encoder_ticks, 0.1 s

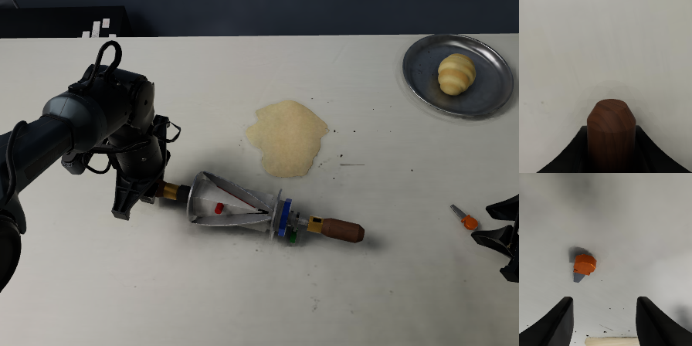R joints -14 99 -39 56 39 59, 306 -307 57, 38 40 -83, -77 64 -4, 41. L joints -9 122 -85 1 59 -92, 385 186 34, -1 4 -100, 97 -26 -2, 27. Camera 66 22 640, 49 -1 -87, -1 -100 0
1887,3178,1600,2690,2496,2721,41,1945,3433,1082,2056,2723,997,27

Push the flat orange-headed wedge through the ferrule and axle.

1854,3169,1617,2730,2463,2856,42,1947,3437,1078,2050,2739,1002,0
